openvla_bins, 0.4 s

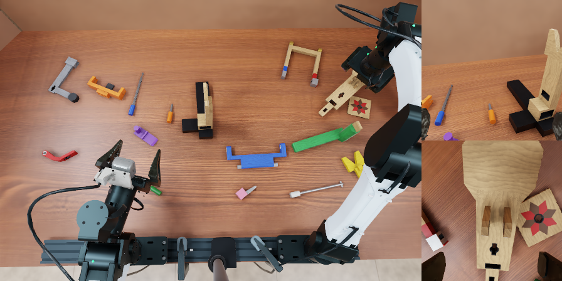R 433 -184 760, 18 9 98, 71 68 -19, 74. L -172 23 623, 25 -89 37, 97 24 -6, 94. Camera 787, 0 -31 -95

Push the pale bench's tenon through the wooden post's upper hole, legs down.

133 126 134 119 127 134 199 128 128 128 128 128 128 255
